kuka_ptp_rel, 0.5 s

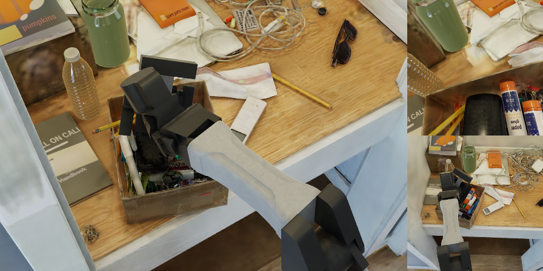R joints 17 148 138 -31 22 37, 639 150 112, 78 -15 -61, -38 -89 -27, 68. Camera 72 322 940, 50 -25 -83, -45 -89 0

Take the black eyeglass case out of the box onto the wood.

PTP_REL {A1 -0.12, A2 -0.23, A3 -0.51, A4 0.28, A5 -0.29, A6 0.23}
GRIP(68.1)
